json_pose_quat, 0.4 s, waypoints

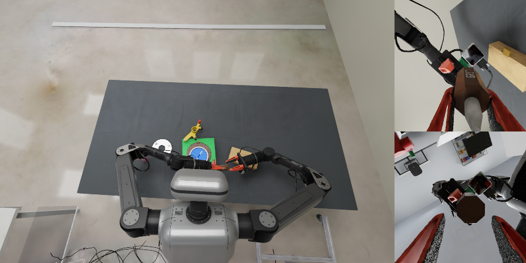R 272 -161 242, -31 95 1, -85 -29 44, 50. L 261 -104 251, 0 -93 -35, 25 34 -90, 30. Camera 78 5 1225, 37 1 -93, 3 -100 0
{"right": {"position": [0.272, -0.161, 0.242], "rotation": [0.276, -0.463, 0.530, 0.655], "gripper": 0.050}, "left": {"position": [0.261, -0.104, 0.251], "rotation": [0.072, 0.105, 0.816, -0.563], "gripper": 0.030}}

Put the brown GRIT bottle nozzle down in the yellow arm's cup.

{"right": {"position": [0.261, -0.134, 0.241], "rotation": [0.274, -0.460, 0.531, 0.656]}, "left": {"gripper": 0.020}}
